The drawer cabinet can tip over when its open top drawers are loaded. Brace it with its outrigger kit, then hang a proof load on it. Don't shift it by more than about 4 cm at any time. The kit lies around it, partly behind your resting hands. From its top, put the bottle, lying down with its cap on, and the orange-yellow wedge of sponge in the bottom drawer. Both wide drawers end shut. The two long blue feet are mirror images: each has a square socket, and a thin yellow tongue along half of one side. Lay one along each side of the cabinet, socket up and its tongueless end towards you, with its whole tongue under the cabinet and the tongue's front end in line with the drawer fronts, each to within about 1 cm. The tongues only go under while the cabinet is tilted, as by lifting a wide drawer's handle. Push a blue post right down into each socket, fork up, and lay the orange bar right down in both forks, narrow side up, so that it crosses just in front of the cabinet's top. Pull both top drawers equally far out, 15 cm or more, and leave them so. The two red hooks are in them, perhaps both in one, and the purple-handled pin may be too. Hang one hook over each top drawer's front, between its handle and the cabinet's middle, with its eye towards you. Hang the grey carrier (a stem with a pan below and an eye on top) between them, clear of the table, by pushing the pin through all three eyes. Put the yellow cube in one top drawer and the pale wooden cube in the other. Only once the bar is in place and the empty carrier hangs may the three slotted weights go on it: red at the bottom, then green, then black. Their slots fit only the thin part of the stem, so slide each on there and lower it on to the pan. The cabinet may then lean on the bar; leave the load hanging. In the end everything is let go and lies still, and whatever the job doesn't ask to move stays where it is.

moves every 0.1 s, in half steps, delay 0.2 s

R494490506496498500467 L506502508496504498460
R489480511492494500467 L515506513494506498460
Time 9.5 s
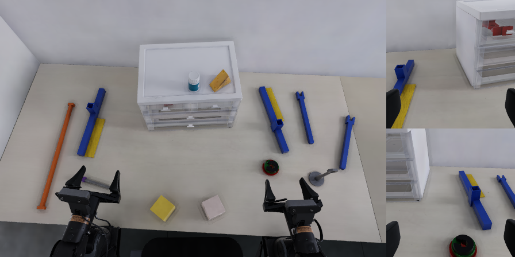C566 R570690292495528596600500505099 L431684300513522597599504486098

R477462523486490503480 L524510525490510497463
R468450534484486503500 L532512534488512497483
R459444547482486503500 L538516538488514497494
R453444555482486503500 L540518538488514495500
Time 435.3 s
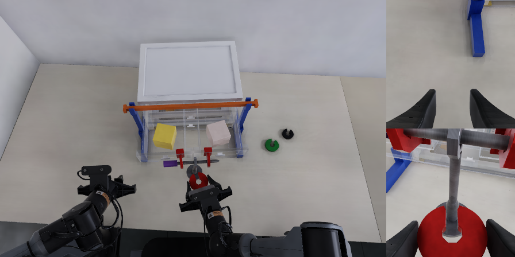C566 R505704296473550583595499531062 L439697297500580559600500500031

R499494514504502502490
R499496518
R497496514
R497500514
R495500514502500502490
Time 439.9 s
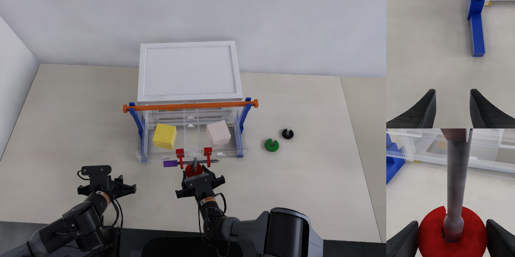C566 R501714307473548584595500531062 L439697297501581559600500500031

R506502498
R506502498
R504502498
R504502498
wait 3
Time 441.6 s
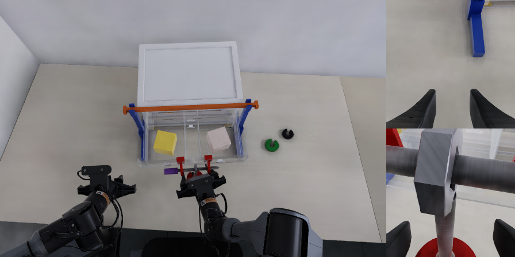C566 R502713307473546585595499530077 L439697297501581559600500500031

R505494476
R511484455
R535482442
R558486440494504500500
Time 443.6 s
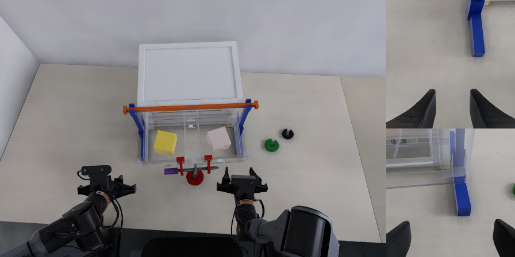C566 R544716309505546588600500494077 L439697297501581559600500500031

R565526516496522498500
R571528520494526498500
R582530523494530498500
R578530535494530498500
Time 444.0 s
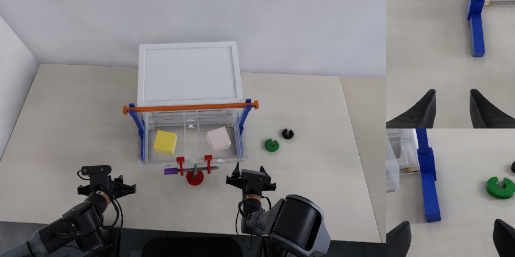C566 R554719312517547587598500481077 L439697297501581559600500500031

R567528544496526498500
R553526549498524500500
R534520536498516500500
R530516528498514500500
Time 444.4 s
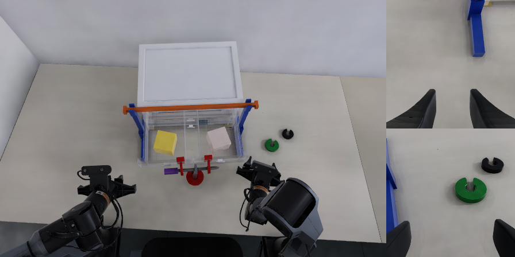C566 R566723319530548582594499466077 L439697297501581559600500500031

R528514524498512500500
R527516522498510500500
R523516519498508500500
R519514517496508500500
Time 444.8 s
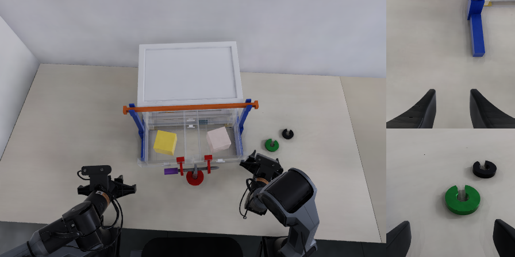C566 R570725323535548581592499460077 L439697297501581559600500500031

R517512515498508502500
R513510509496506500500
R514512505496506500500
R514514507496506500500
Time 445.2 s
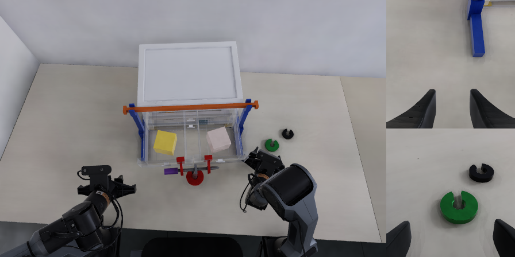C566 R572725326537547580591500458077 L439697297501581559600500500031

R517516509494506500500
R512514505496504500500
R508512502
R506512498
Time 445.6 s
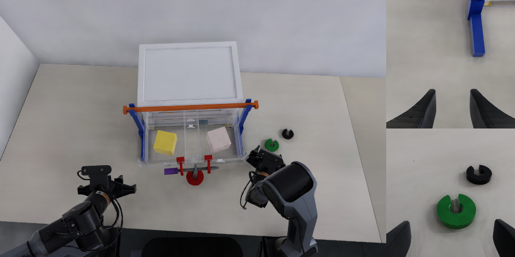C566 R573726327539547579590501456077 L439697297501581559600500500031

R506510498
R506508498
R506508498
R506508498
R506508498
R506508498
R506508498
R504506498
R502506498
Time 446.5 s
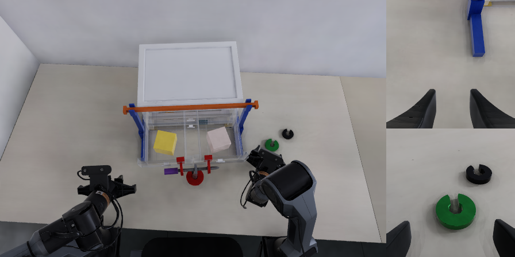C566 R574727327539547579590500456077 L439697297501581559600500500031

R502504498
R502504498
R502504498
R502504498
R502504498
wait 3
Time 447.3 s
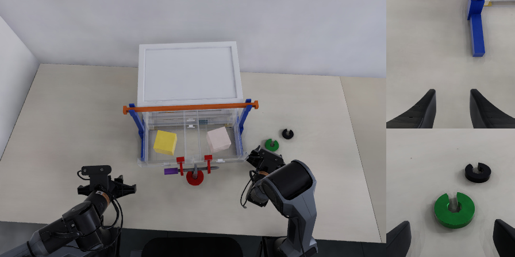C566 R574727327539548578590500455077 L439697297501581559600500500031

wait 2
R511510517500502500500
R522522533
R527528540500502500500
R521526543
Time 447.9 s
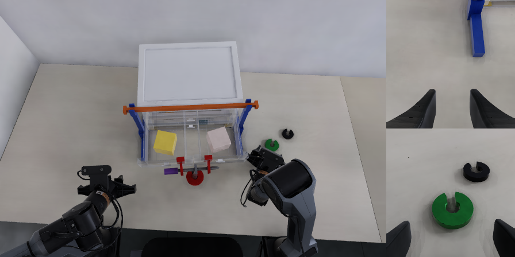C566 R576729329541549577588499453077 L439697297501581559600500500031

R515520541
R512518539
R510512531
R506508526
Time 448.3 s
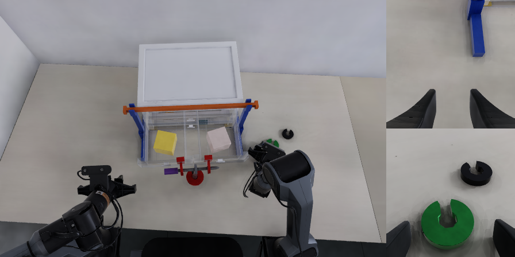C566 R580734335542549576588499453077 L439697297501581559600500500031

R501504514
R498502506
R496502502
R496502500
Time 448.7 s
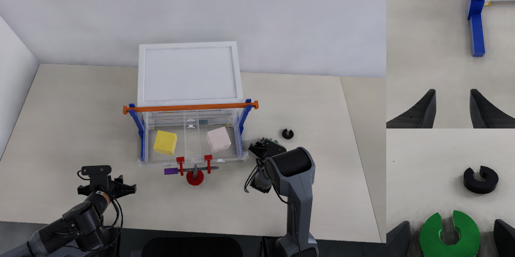C566 R581734338541548577588500453077 L439697297501581559600500500031

R496504500498498500460
R496504500498498500460
R496504500498498500460
R498504498498498500460
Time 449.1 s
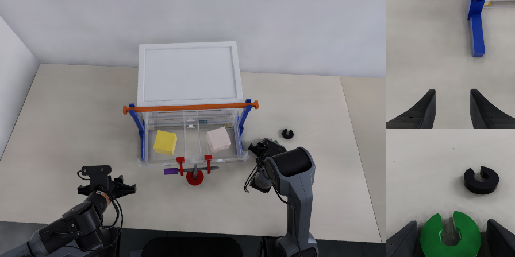C566 R581734338541548577588500453053 L439697297501581559600500500031

R498504498498498500460
R498504498498498500460
R498504498
R498504498
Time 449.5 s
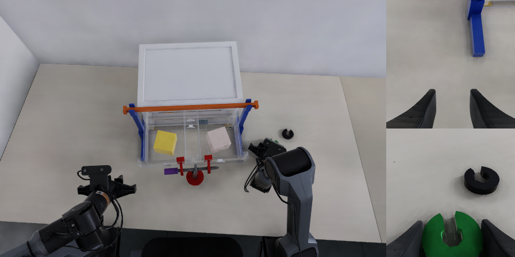C566 R581734338541548577588500453053 L439697297501581559600500500031

R498504498
R498504498
R498482498
R498460498
R479450477500494500490
R462444460504490498490
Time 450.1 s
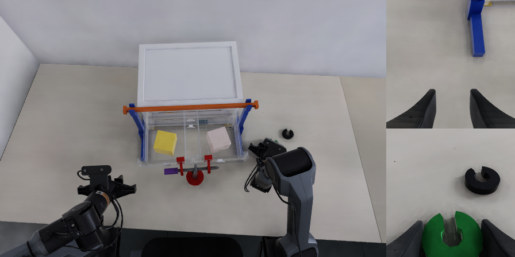C566 R580734338540551577589499454053 L439697297501581559600500500031

R459450458506492498490
R453458453506488500490
R451460449508486500490
R444460441508484502490
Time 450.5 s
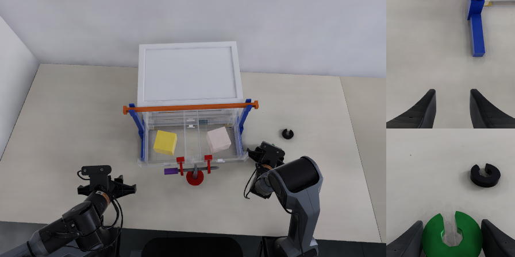C566 R574729331535552578592498460053 L439697297501581559600500500031

R464464462510492501490
R466460464514490503490
R461458458514488503490
R453456451514484505490
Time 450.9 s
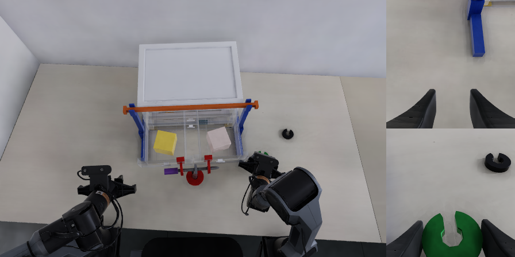C566 R566727323527553580595497469053 L439697297501581559600500500031

R443458455512480503490
R436458462512478503490
R434458468510478503490
R430460470510476501490
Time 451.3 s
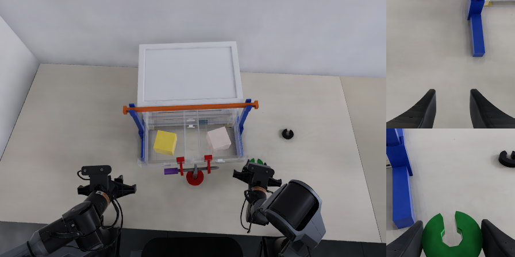C566 R556723314516552584598499482053 L439697297501581559600500500031

R428464470508476502490
R424468469506476500490
R447472481506484502490
R445470479506484504490
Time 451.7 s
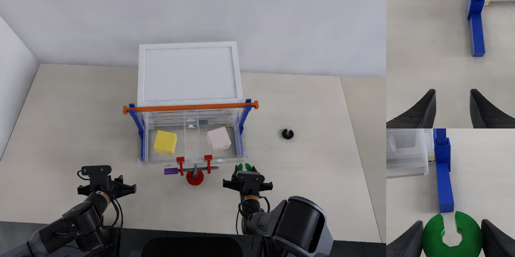C566 R544719308503551586600499497053 L439697297501581559600500500031

R436468476506482504490
R422466469504478504490
R443470479504486504490
R445470477504486504490
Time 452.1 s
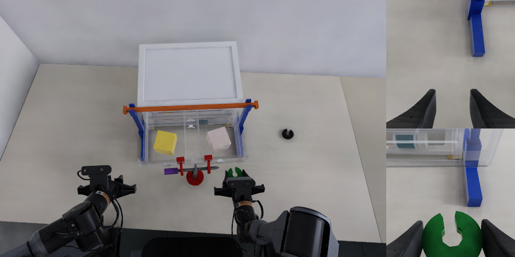C566 R534717304493550586600498509053 L439697297501581559600500500031

R438468472504482504490
R426464462504478504490
R444468473504484504490
R448468473504486504490
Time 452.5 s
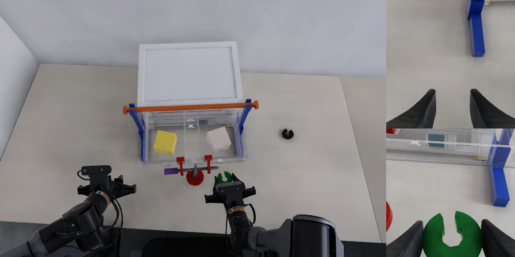C566 R524714299483551585598498520053 L439697297501581559600500500031

R450468473504486506490
R446468471504486506490
R452470475504488506490
R467474484502492506490
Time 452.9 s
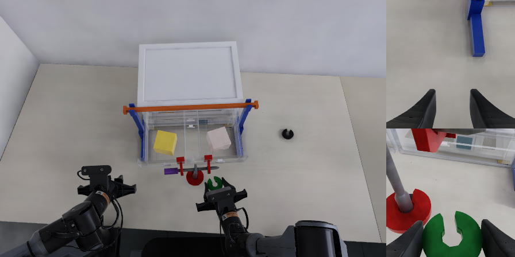C566 R516712295476550583595498530053 L439697297501581559600500500031

R473476492502494506490
R474476496502496506490
R472476498502496506490
R472476498504496506490
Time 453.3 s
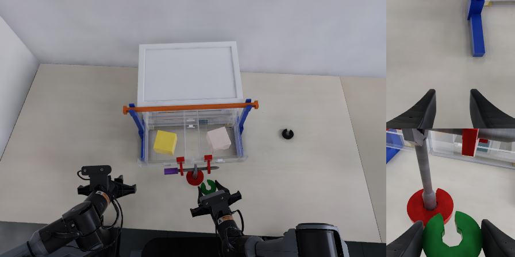C566 R512711293472551581594498534053 L439697297501581559600500500031

R476478497504496506490
R480478503504498506490
R483482509
R485482513
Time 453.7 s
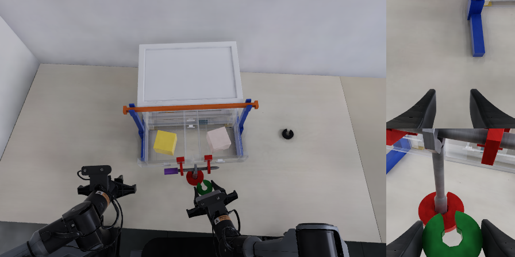C566 R509710292470550581593498536053 L439697297501581559600500500031

R487484511
R490484507
R492486504
R492486504
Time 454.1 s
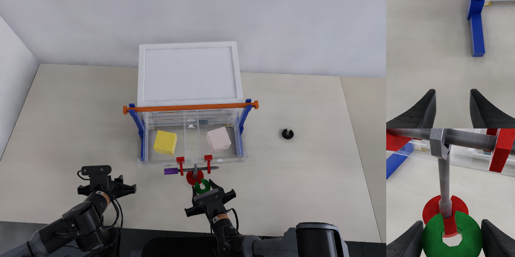C566 R508709293469550581593499537053 L439697297501581559600500500031

R494486504
R494486504
R494486504
R494486504
R494486504
R494486504
R496488504
R498490504
R500492504
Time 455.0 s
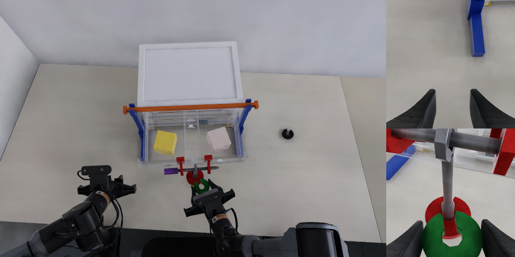C566 R507709293468550581593499537053 L439697297501581559600500500031

R500492504
R500492504
R500492504
R500492504
R500492502
R500494502
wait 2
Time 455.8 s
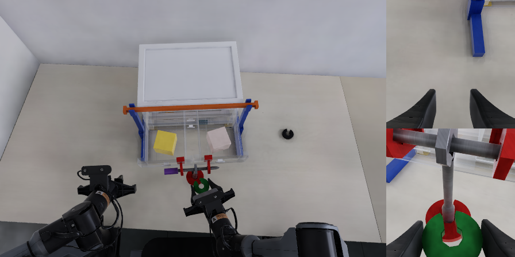C566 R507708294468549581593499537053 L439697297501581559600500500031

hold
R498498506
R497498512
R495500516
R495502510
R493504508
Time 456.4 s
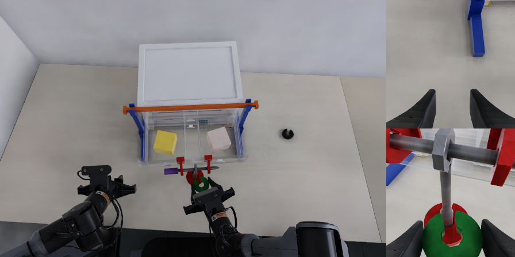C566 R507707296469548582593499536053 L439697297501581559600500500031

R491508509
R489508511
R490510507
R490510507
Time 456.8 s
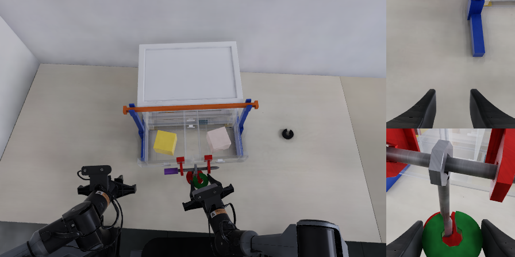C566 R506706298469547583593500536053 L439697297501581559600500500031

R491512509
R489510511
R491510509
R491510509
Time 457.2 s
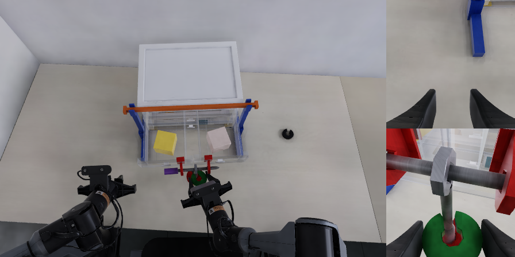C566 R504706300468547582593500536053 L439697297501581559600500500031

R491510509
R491510511
R490510507
R490510507
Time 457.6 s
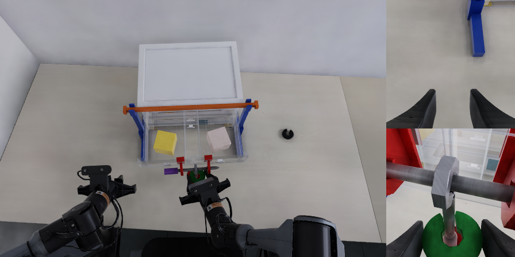C566 R503706302468547582593500536053 L439697297501581559600500500031

R491510509
R489510511
R490510507
R494516500
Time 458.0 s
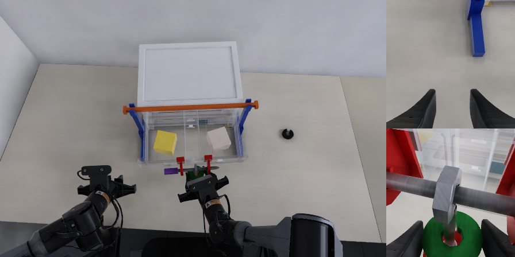C566 R502706304469547582593500536053 L439697297501581559600500500031

R498522494
R500526492
R502526492
R502528492
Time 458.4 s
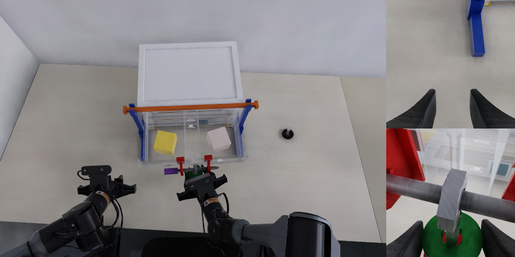C566 R501708305468547582593499537053 L439697297501581559600500500031

R504528494
R504524494
R506524494
R506524494
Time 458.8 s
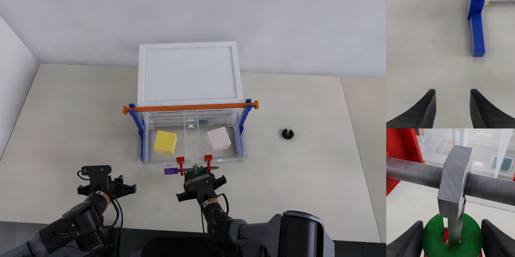C566 R501711305468548582593500537053 L439697297501581559600500500031

R506526494
R506524494
R506524494
R506524494
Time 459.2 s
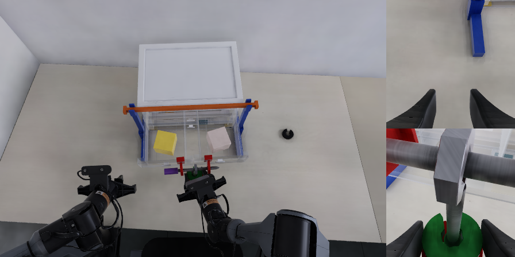C566 R501713305468548582593499537053 L439697297501581559600500500031

R506520494
R504514496
R504510496
R506508496
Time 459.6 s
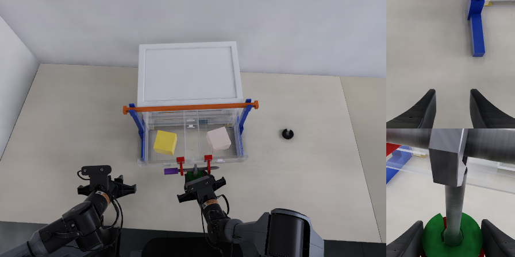C566 R501715305468548582593500537053 L439697297501581559600500500031

R504508494
R504508494
R506508494
R506508496
R506508496
R506508496
R506508494
R506508494
R504508496
R504508496
R504506496
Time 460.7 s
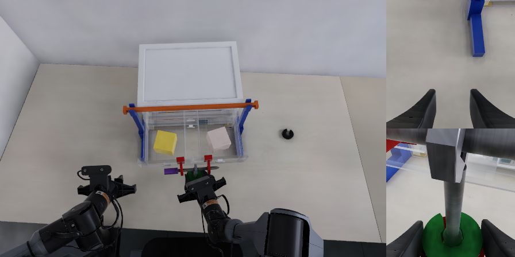C566 R502716305468548582593500536053 L439697297501581559600500500031

R504506496
R504506496
R504506496
R504506496
R504506496
R502504496
R502504496
R502504496
R502504496
R502504496
R502504496498500500517
R502504498498500500517
R502504498500500500515
R502504498
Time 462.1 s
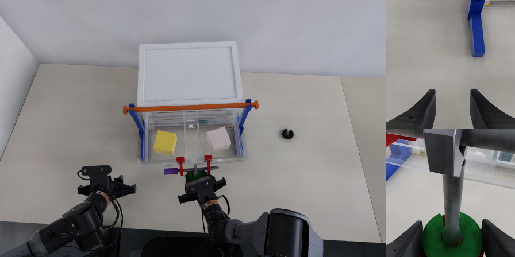C566 R502716304468548582593500536067 L439697297501581559600500500031

R509492477
R517482455
R545476453498502500500
R570476464498504502500
